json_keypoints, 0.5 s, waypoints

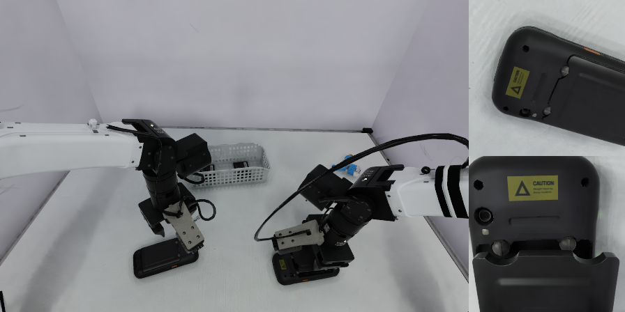R 196 -180 53, 6 17 -98, 98 15 8, 59. L 236 144 92, 1 1 -100, -65 76 0, 55. Camera -86 4 589, 76 0 -65, 2 -100 2
{"right": {"points": [188.7, -200.3, 171.5, 156.5, -186.4, 50.1, 234.6, -174.3, 56.6]}, "left": {"points": [235.2, 143.4, 212.3, 211.7, 172.5, 92.3, 260.4, 115.6, 92.3]}}

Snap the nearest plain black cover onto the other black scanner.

{"right": {"points": [188.4, -200.1, 158.3, 161.8, -185.1, 37.3, 229.0, -174.9, 43.1]}, "left": {"points": [204.8, 175.8, 180.4, 203.0, 179.0, 60.0, 216.0, 163.9, 61.1]}}
